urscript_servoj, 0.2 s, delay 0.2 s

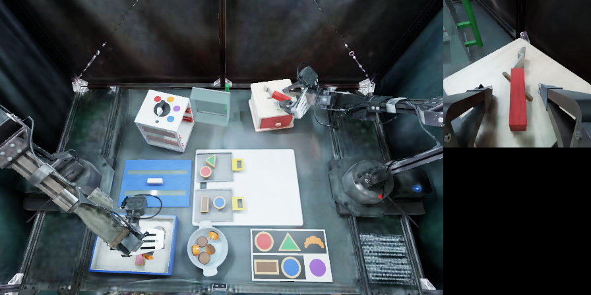R joints -64 -7 56 -64 -31 44, 293 -209 127, 45 73 -51, 85 -53 -1, 49. L joints -37 1 28 1 60 -131, -208 215 93, 0 0 -100, -5 100 0, 25. Camera -255 -14 878, 42 1 -91, 1 -100 -1
servoj([-1.1120, -0.1285, 0.9760, -1.1151, -0.5464, 0.7746]) # right
rq_move(53) # right
servoj([-0.6387, 0.0167, 0.4955, 0.0117, 1.0404, -2.2875]) # left
rq_move(152) # left

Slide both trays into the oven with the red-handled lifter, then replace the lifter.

servoj([-1.0942, -0.0871, 0.9576, -1.0407, -0.5618, 0.6889]) # right
rq_move(50) # right
servoj([-0.4963, 0.0967, 0.3753, 0.0091, 1.0816, -2.2014]) # left
rq_move(198) # left
